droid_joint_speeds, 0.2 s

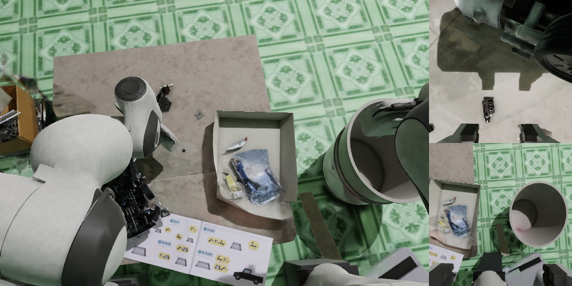R joints -3 -45 -4 -143 -4 99 40, 317 -357 439, 1 -2 -100, 1 -100 2, 78. L joints -35 25 15 -134 -16 157 -96, 483 160 58, -1 1 -100, 71 70 0, 35. Camera 150 -1 989, 29 -2 -96, -8 -100 0

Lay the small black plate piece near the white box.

[0.00, 0.00, 0.00, 0.00, 0.00, 0.00, 0.00, 0.00, -0.04, -0.03, -0.01, -0.07, -0.01, 0.04, -0.03, 0.55]
